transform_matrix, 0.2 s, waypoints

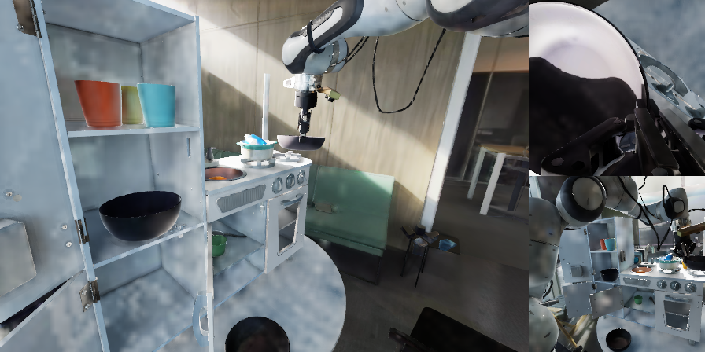R 664 -254 553, 11 -14 -98, -64 75 -18, 5. Camera 131 413 643, 71 -65 -27, -67 -75 4
matrix: -0.758 -0.642 0.113 0.664 -0.652 0.745 -0.141 -0.254 0.007 -0.181 -0.983 0.553; gripper: 0.005

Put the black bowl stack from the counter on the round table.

matrix: -0.816 -0.564 0.127 0.623 -0.578 0.792 -0.194 -0.257 0.009 -0.231 -0.973 0.550; gripper: 0.000
